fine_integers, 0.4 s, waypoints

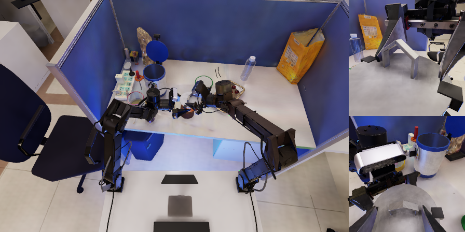R 359 -52 207, 40 81 -43, 90 -45 0, 60. L 368 -46 153, 4 -100 0, -100 -4 2, 67. Camera -172 12 916, 52 1 -85, 1 -100 -1
35855,-5211,20681,-19241,-11935,-12198,6028,36751,-4588,15306,12462,-11764,12180,6729

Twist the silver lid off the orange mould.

36716,-4799,20684,-19402,-11761,-12384,2338,36753,-4596,15325,12470,-11753,12182,5388
